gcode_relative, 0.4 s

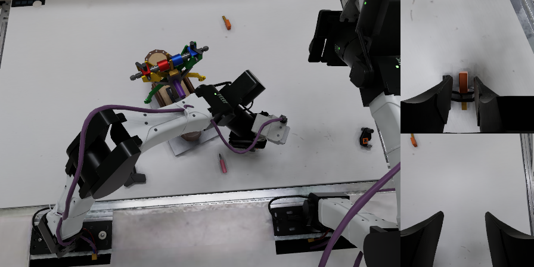R 351 -326 246, 81 -6 -58, -9 -100 -2, 59. L 203 -183 35, -31 -65 -69, -90 43 0, 31. Camera -30 -28 804, 33 -1 -94, -7 -100 -1

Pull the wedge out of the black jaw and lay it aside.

T1 G91 G1 X0.0 Y0.0 Z0.0 A0.0 B0.0 C0.0 S59.6
T2 G91 G1 X0.5 Y-0.5 Z0.1 A0.0 B0.0 C0.0 S0.0
